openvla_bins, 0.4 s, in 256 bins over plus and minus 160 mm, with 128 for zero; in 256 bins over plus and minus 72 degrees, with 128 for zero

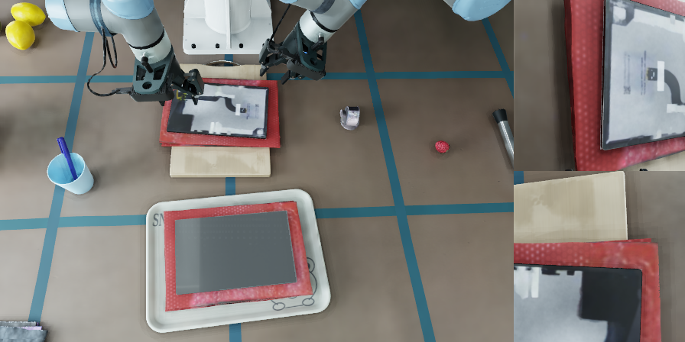R -188 -168 885, 11 42 90, -99 0 12, 80. L 41 -243 925, -47 35 81, -88 -23 -41, 61. Camera 799, 5 -41 -91

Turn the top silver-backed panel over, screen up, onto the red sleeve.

130 130 133 128 128 128 233 124 130 134 128 128 128 175
